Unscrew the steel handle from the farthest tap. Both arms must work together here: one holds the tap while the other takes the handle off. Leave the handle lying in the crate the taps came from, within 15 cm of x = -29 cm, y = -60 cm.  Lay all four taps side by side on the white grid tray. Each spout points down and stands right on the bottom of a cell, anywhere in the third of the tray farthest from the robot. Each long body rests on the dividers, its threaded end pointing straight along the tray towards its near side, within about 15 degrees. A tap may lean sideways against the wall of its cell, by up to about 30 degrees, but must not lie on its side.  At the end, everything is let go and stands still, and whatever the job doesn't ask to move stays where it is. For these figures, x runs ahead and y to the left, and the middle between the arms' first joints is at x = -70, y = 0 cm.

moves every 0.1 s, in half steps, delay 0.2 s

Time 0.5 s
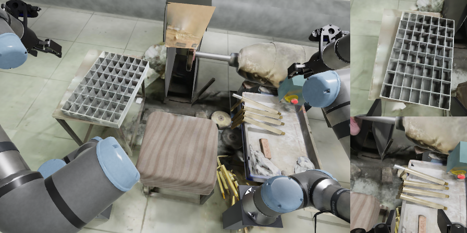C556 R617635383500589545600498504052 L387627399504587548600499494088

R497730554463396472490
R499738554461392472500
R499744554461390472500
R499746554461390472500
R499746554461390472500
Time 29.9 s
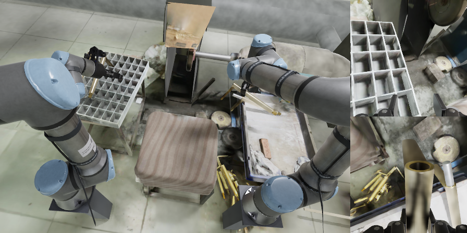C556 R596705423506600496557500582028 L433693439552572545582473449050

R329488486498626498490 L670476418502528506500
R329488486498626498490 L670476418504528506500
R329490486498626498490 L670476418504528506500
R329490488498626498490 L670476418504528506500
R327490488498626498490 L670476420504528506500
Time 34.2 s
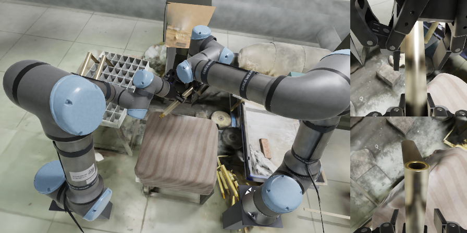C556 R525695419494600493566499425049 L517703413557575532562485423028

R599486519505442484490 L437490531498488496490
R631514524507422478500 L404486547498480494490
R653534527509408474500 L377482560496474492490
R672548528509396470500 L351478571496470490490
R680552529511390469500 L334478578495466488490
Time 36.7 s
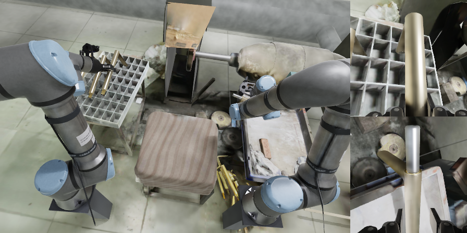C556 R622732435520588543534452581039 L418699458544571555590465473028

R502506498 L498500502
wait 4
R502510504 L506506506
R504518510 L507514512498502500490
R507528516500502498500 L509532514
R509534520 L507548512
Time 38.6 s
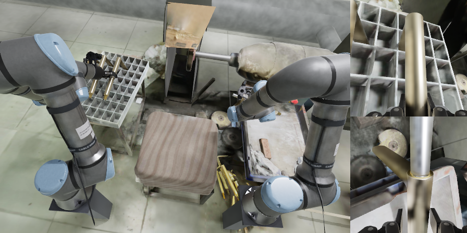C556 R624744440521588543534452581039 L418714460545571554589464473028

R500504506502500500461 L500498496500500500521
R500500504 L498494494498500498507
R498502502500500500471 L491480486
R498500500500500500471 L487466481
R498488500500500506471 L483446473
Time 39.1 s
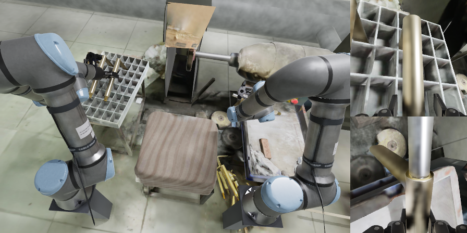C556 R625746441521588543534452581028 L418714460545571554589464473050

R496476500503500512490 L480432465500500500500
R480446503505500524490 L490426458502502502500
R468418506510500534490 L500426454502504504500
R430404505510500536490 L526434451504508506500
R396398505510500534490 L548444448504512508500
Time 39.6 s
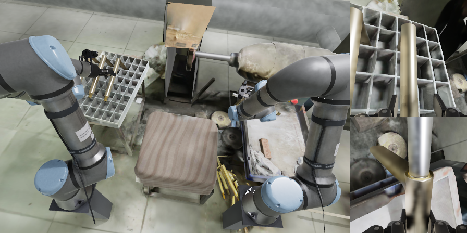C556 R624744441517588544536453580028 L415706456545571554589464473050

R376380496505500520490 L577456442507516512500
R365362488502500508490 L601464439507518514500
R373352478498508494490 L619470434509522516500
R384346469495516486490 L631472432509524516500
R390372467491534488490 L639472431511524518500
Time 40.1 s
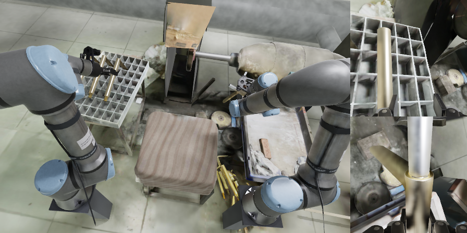C556 R610728441505588547543456579028 L423698449545572553589469466050

R394396467492550492490 L643472429511524518500
R386424467490572498490 L643472429511524518500
R380444468490588504490 L645472429511524518500
R370456468490602508490 L643474429511524518500
R366464466490610510490 L645474429511526518500
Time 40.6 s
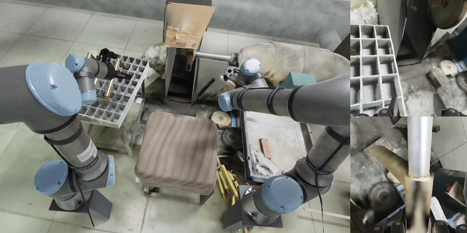C556 R595712436516590541553457573028 L441694440546573551586478455050

R362466467490614510490 L645474429511526518500
R360470465490616510490 L645474429511526518500
R358472463488616511490 L643472429511524518500
R356472463488616511490 L643470429511524518500
R356472463488618511490 L643470429511524518500
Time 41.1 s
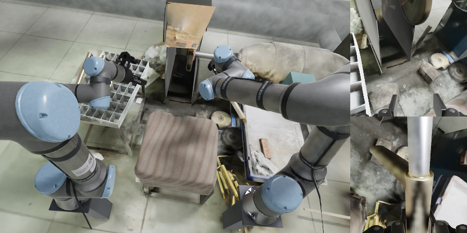C556 R573707431529593520588465532028 L465690428546574549580489442050

R356472463489618513490 L645470429511524518500
R354472463489618513490 L645478433511524516500
R354472463489618513490 L647486437509522516500
R358474465489614513490 L642502445507518514500
R362474467488610511490 L636514453506514510500
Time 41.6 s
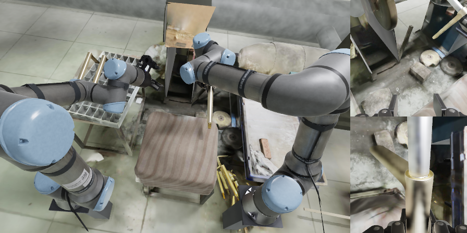C556 R552703425528596496593472477028 L487685418545576547573499432050

R381478472490596510490 L621524466504510508500
R395480475490584508490 L609532475504508506500
R419484482492562506490 L589534482
R439486487494546506490 L574534488
R460490492496530504490 L554528491
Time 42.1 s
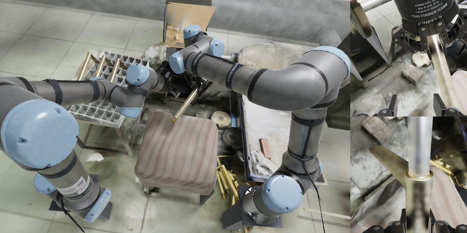C556 R533700420515597479570474433028 L506687412545577546568505426050

R474492495498518502490 L540522494
R486494497500510502490 L526514497
R492494498 L516510497
R494494500 L508506500
R496496500 L504504500
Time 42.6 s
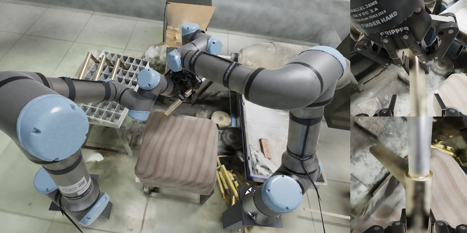C556 R527699419510596474558474423028 L514691411545577546567506426050

R496496500
R496496500
R498496500
R498496500
R498496500 L504512504
R498496500 L508522508
R498496500 L515544517500498498500
R498496500 L521562523
L521564525
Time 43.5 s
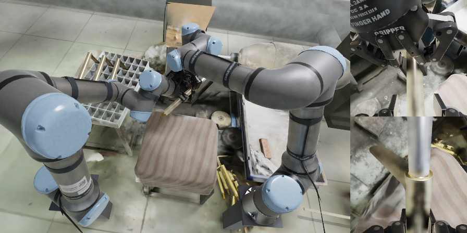C556 R527699419509596475558474423028 L515693411544577546567506426050

L521558523
L515542515500498500460
L508526510500500500460
L504514504500500500460
L502506502
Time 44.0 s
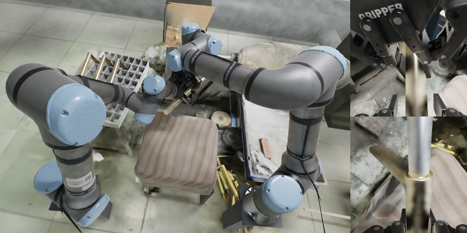C556 R527699419509596475558475423028 L518701414545576547567506426050

L500502500500500500460
L500500500500500500472
R500500500500500500531 L500500500500500500472
R500500500500500500531 L500500500500500500472
R500500500500500500531
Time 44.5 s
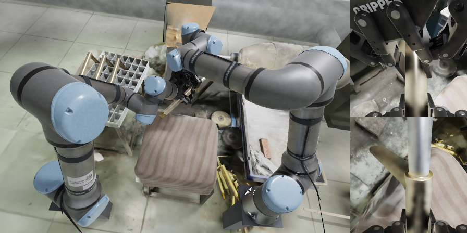C556 R527699419509596475558475423028 L518702415544576547568506427028

R500500500500500500531
R504496502496502500526
R506494502494504502509 L500500498500502498490
R514482507484512509500 L502500496500506494490
R525474513479520515500 L502500492500508490490
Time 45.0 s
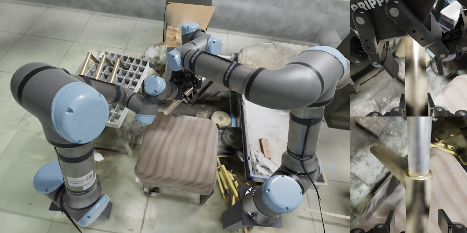C556 R526698419509596475558475422059 L518702415544576547568506427028

R535456520467530524500 L501502488499514484490
R543440526459540530500 L501502484499516480490
R553430525454554534500 L503502478499522474490
R559422523450564536500 L505502474499526470490
R567424517450574536500 L507502470498528466490
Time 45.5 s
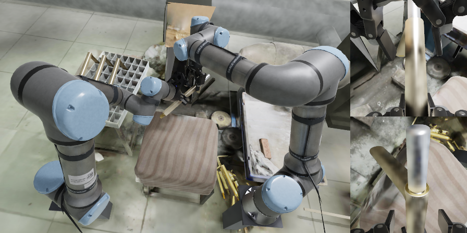C556 R530693421497593463551470420059 L519702413551574544564502423028

R573428511448582535500 L506502468498530464490
R576438504449586532500 L508502468498530466490
R580446500449588532500 L509502470498530466490
R576454494455584530482 L509502472499526470490
R574456492461578530482 L507500474499524472490
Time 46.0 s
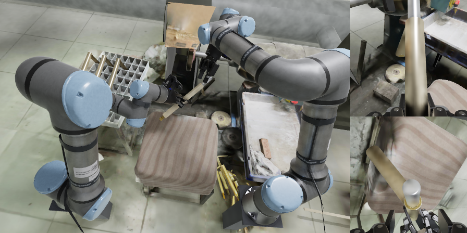C556 R540682423463577448526455415059 L520703409568564535552491415028

R564462493467568528482 L507500478499518478490
R556468493475558523490 L505500482499516482490
R542476494481544519495 L503500488499512486490
R532482494487532513500 L504500490500508490490
R522490495492520508500 L502500494500506494490
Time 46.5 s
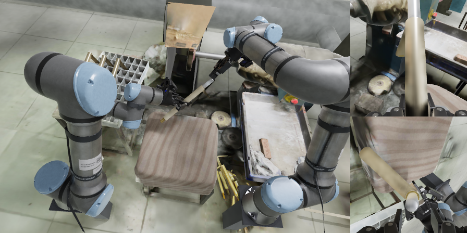C556 R550675423434560455501441419042 L521703405580554526540484410028

R514494497494512504500 L502500496
R508498498498506502500
R504500498
hold
hold
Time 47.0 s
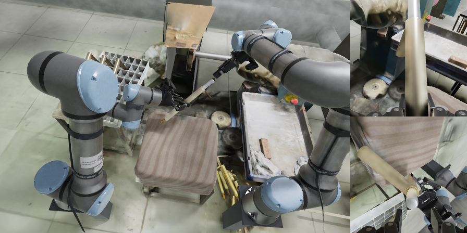C556 R553673422426555460496437422042 L522703404582552523537483409028

R502504500
R502504500
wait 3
R496512492
R489522486500498502500
R473534475
R456544468
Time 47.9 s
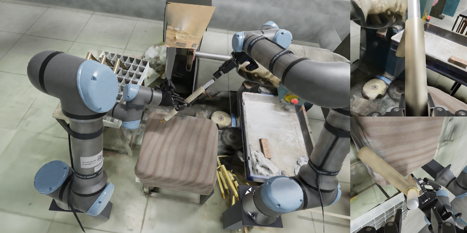C556 R553674422426555461495437422042 L522703404583552523536483408028

R452542468
R453538470
R465526480500498500460
R477514487500498500460
R488506493500500500460
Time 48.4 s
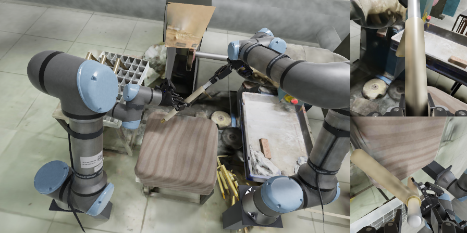C556 R548679418426554460496437422042 L522703404582552523536483408028

R494502496
R496500498500500500471
R496500498500500500480
R496500498510492506480
R496500498521484511480
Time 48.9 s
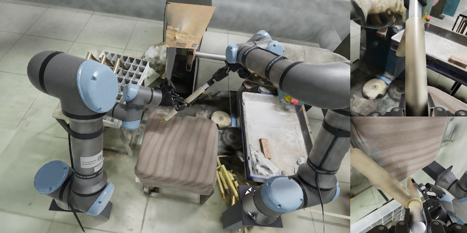C556 R546681417426554460496437422020 L522703404582552523536483408028

R496500498541468522490
R498498498560456531490
R498498498576442542490
R498498498588434548490
R498498500597428553490
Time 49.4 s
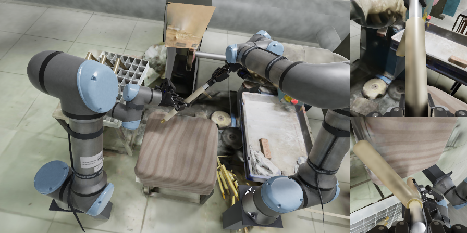C556 R546681417426554460509449414020 L522703404582552523536482409028

R498498500603424555490
R500496500605424557490
R500496502607422557490
R502496502607422557490
R502494502607422557490
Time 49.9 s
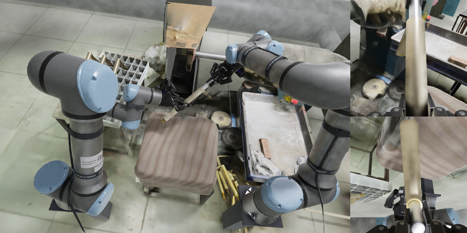C556 R546681417426554460546496411020 L522703404582552523536482408028

R504494504603424557490
R504492504601426555490 L500498504
R504492504588434548490 L500498504
R504494504578442542490 L500498504
R502496502555460529490 L500498504
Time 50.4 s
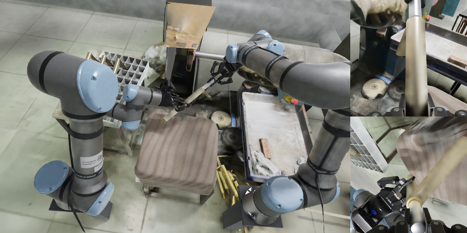C556 R546680417426554460567558455020 L522704404583552523536482408028

R502498502535474518490
R500500502521486511490
R500500502510492506490
R500500502504496502490
hold
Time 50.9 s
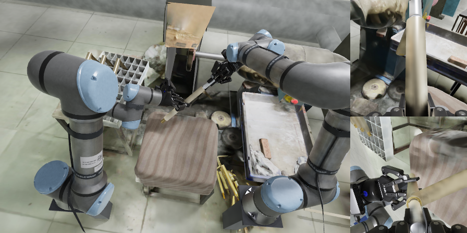C556 R547680417426554460563576487020 L522703404583552523536482408028

hold
hold
hold
hold
R508494504
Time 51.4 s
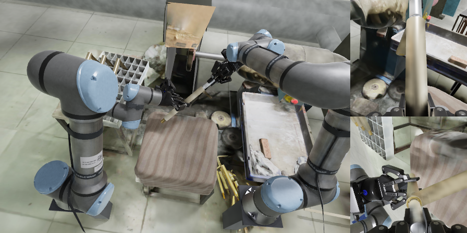C556 R547680417426554460563577489020 L522703405582552523536483408028

R516488509
R545478516504500500490
R569470525508500500490
R601488519524498497490 L494498502498498498490
R625510510538498494490 L486498509498496498490
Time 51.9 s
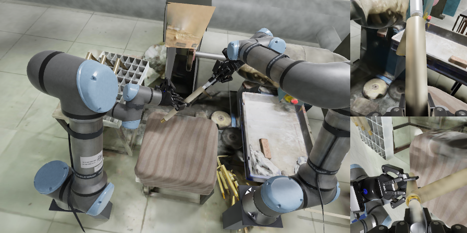C556 R549679418427555460563577489020 L522703405582552523536483409028

R654538497558496489490 L465494524494488500490
R678560486573494486490 L444492539492480500490
R695576477583494484490 L413488560486470503490
R705584474589494484490 L388486577482462503490
R711590472591494482490 L364484593478454503490
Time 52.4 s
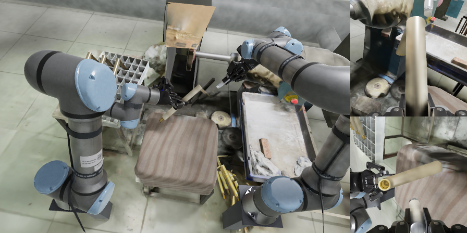C556 R565680420429563469565576503020 L519703406582552525539481410028

R713592470593492482490 L349482603476450503490
R711596470591492482490 L337480610474446503490
R709602470591492482490 L333480612472444503490
R695606471585494484490 L329478612472442503490
R683610471579494484490 L329478614472442503490
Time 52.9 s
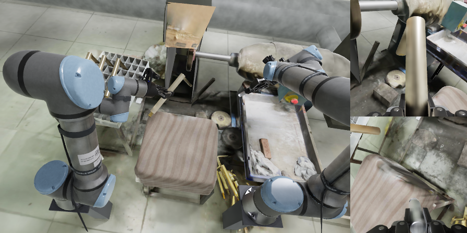C556 R600695416436577503571558541020 L498700421573557538560473425028

R665614472571496485490 L327478616472442503490
R649614475565496487490 L327478616474442503490
R633616476559496487490 L329482612474446503490
R623620478556496489490 L331486608476448503490
R613624479552496490490 L342498596480458503490
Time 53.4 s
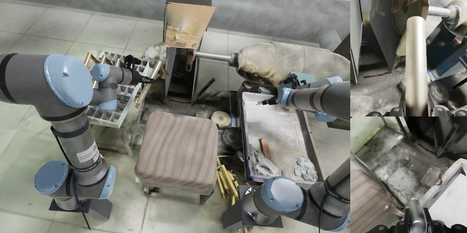C556 R627712413441574532573531561020 L473697439559564549580465450028

R607628481548496492490 L352510583484466501490
R595620481544496492490 L373520566490478500490
R583612484538496494490 L390530551494486500490
R565590487530498495490 L418530536496492500490
R550568492524498495490 L439526525
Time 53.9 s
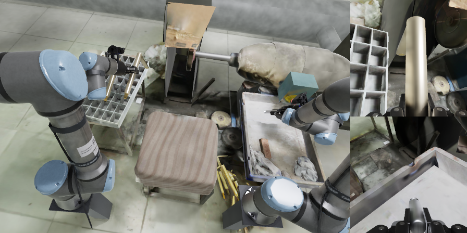C556 R644731410444567549572510568020 L450697452547570554588462472028

R532544494516500497490 L463518516
R518524495510500498490 L478512509
R510512498 L488508507
R504504498 L494506504
L498504502
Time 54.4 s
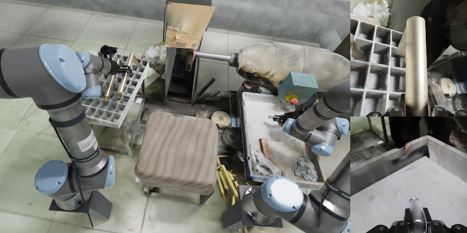C556 R651741409445562556572501569020 L441700456546570555589462474028

hold
hold
hold
R500506500 L502512500
R500516500 L502522498498500498490
R500528500 L500538498
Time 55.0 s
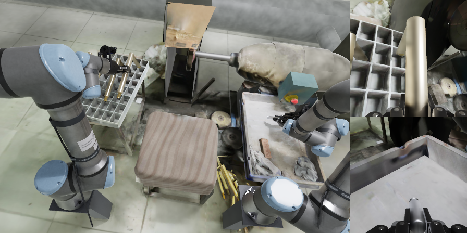C556 R651741409445562557572500569020 L440700456546570555589462474028

R500538500 L500552498
R500540502 L500564496
R500538502 L500570498
R500534502 L500566498
R500530500 L500560498
